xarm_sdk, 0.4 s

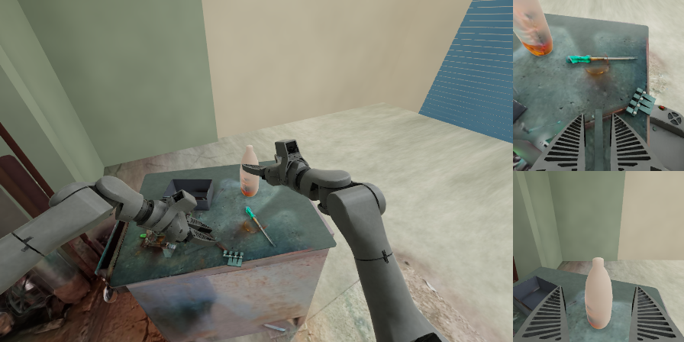R 661 8 220, 83 44 -34, 47 -88 0, 118. L 489 177 35, 27 -55 -79, -89 -45 0, 44. Base. Camera 54 24 622, 81 0 -59, 0 -100 0
right.set_servo_cartesian([661.4, 7.6, 219.7, 179.8, -70.3, 28.1])
right.set_gripper_position(838)
left.set_servo_cartesian([488.6, 177.5, 35.1, 179.7, -37.7, -62.9])
left.set_gripper_position(315)
base.move(0.0, 0.0, 0.0)

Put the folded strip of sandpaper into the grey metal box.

right.set_servo_cartesian([661.4, 7.7, 219.7, 179.7, -70.3, 28.2])
right.set_gripper_position(850)
left.set_servo_cartesian([487.2, 177.3, 30.4, 179.7, -37.8, -62.8])
left.set_gripper_position(317)
base.move(-0.2, -0.1, 0.0)
